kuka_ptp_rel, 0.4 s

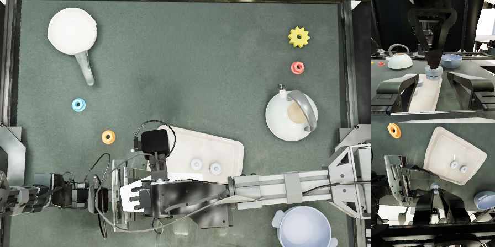R joints 6 33 -28 0 85 86, -54 38 126, -1 -1 -100, 17 -99 1, 8. L joints -16 28 57 -15 -88 2, -55 40 97, 1 -100 8, -100 -1 0, 50. Camera 7 17 856, 11 -3 -99, 0 -100 3

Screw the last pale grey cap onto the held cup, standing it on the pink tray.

R: PTP_REL {A1 0.00, A2 0.00, A3 0.00, A4 -0.10, A5 0.00, A6 0.00}
R: GRIP(0.0)
L: PTP_REL {A1 -2.98, A2 -1.55, A3 7.55, A4 -2.70, A5 -5.23, A6 -1.49}
L: GRIP(50.7)
